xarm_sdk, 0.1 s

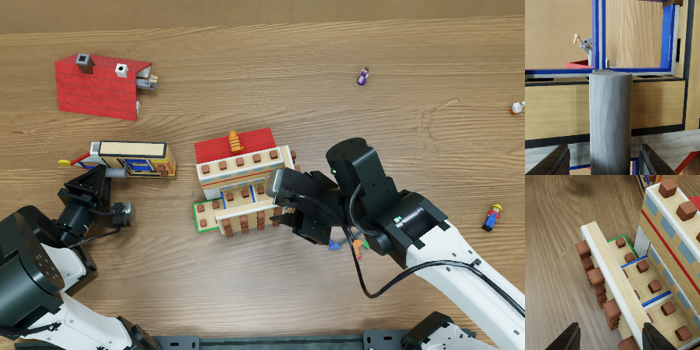R 229 1 191, 18 73 -66, 97 -25 -1, 33. L 343 345 68, 92 -31 -24, -25 2 -97, 36. Camera 34 36 906, 34 -1 -94, -3 -100 0
right.set_servo_cartesian([228.9, 0.6, 191.4, -179.1, -49.0, 75.0])
right.set_gripper_position(311)
left.set_servo_cartesian([343.4, 345.3, 68.2, -104.0, -3.1, -107.7])
left.set_gripper_position(332)

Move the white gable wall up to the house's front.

right.set_gripper_position(309)
left.set_servo_cartesian([341.2, 342.5, 66.2, -104.3, -4.0, -107.7])
left.set_gripper_position(340)
